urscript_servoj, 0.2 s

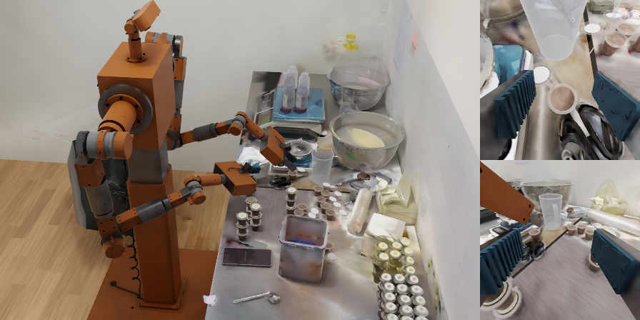R joints 92 -95 -118 -101 11 29 -14, 408 42 146, 80 56 -23, 57 -82 0, 63. L joints -85 -109 118 -115 35 73 -16, 520 228 79, 72 0 -69, 0 -100 0, 51. Camera 505 -1558 1309, -9 82 -56, 99 11 0
servoj([1.6047, -1.6598, -2.0659, -1.7546, 0.1852, 0.5076, -0.2487]) # right
rq_move(74) # right
servoj([-1.4819, -1.9081, 2.0562, -2.0068, 0.6050, 1.2738, -0.2731]) # left
rq_move(108) # left

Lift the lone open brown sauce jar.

servoj([1.6100, -1.6946, -2.0716, -1.7156, 0.1611, 0.4936, -0.2517]) # right
rq_move(75) # right
servoj([-1.4878, -1.9059, 2.0511, -1.9945, 0.6084, 1.2628, -0.2779]) # left
rq_move(110) # left
